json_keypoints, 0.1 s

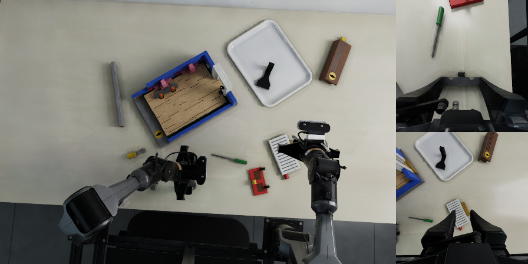R 281 -319 156, 40 0 -92, -2 -100 -1, 34. L 174 -5 19, 0 -39 -92, -100 0 0, 79. Camera 127 -26 1315, 14 1 -99, 7 -100 0
{"right": {"points": [232.6, -318.2, 265.8, 281.4, -291.9, 156.0, 280.1, -345.5, 155.7]}, "left": {"points": [174.2, 42.4, 129.1, 124.1, -4.9, 19.0, 223.5, -4.7, 18.5]}}

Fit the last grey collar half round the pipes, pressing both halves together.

{"right": {"points": [232.9, -317.9, 265.9, 281.5, -291.4, 156.1, 280.3, -345.6, 155.8]}, "left": {"points": [181.6, 38.2, 166.0, 151.3, -10.7, 56.7, 210.1, -7.0, 54.6]}}
